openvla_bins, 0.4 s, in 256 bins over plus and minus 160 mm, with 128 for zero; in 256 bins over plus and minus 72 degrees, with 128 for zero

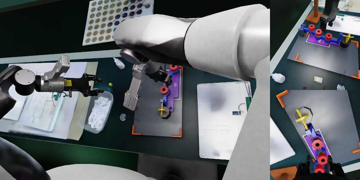R 96 -32 695, 34 31 89, -81 -37 45, 40. L -141 -18 762, 87 2 49, 20 90 -40, 40. Camera 773, -34 -31 -89

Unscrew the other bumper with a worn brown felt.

128 136 130 154 152 194 148 128 128 128 128 128 128 147
